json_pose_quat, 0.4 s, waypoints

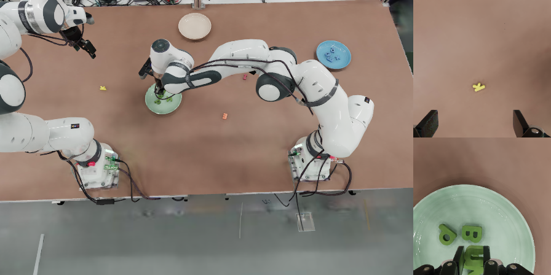R 337 206 62, 1 15 -99, 90 -43 -6, 23. L 429 526 254, 0 0 -100, -49 -87 0, 84. Camera -279 -1 1122, 31 -1 -95, -3 -100 0
{"right": {"position": [0.337, 0.206, 0.062], "rotation": [0.062, -0.844, -0.531, -0.043], "gripper": 0.023}, "left": {"position": [0.429, 0.526, 0.254], "rotation": [0.000, 0.968, -0.252, -0.002], "gripper": 0.084}}

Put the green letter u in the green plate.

{"right": {"position": [0.344, 0.210, 0.052], "rotation": [0.041, -0.847, -0.526, -0.065], "gripper": 0.000}, "left": {"position": [0.429, 0.530, 0.254], "rotation": [0.000, 0.967, -0.256, -0.002]}}
